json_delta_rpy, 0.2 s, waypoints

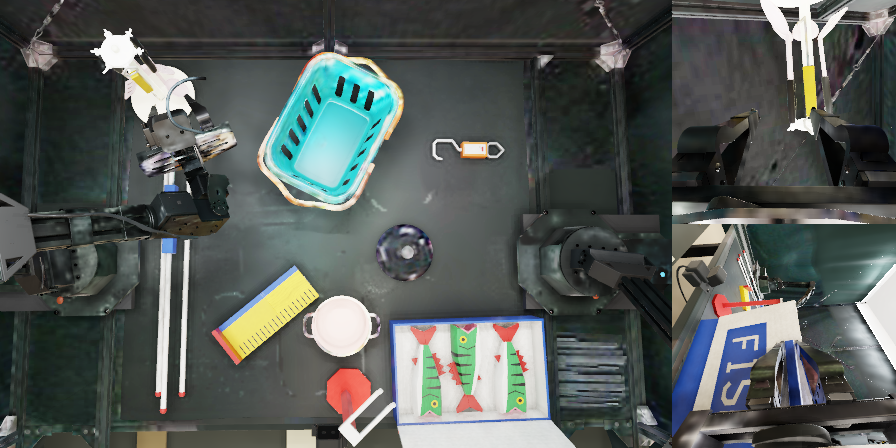R -354 -240 208, 50 86 2, -4 0 100, 15. L 256 265 169, 88 40 -27, -38 92 10, 46. Camera -1 3 888, 9 -1 -100, 0 -100 1

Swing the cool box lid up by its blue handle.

{"right": {"position": {"x": -2.9, "y": -1.1, "z": 3.9}, "rotation": {"roll": 0.4, "pitch": 1.6, "yaw": 0.5}, "grip": 0.20}, "left": {"position": {"x": 9.8, "y": 18.3, "z": -14.0}, "rotation": {"roll": -0.1, "pitch": -4.4, "yaw": 4.9}, "grip": 0.77}}
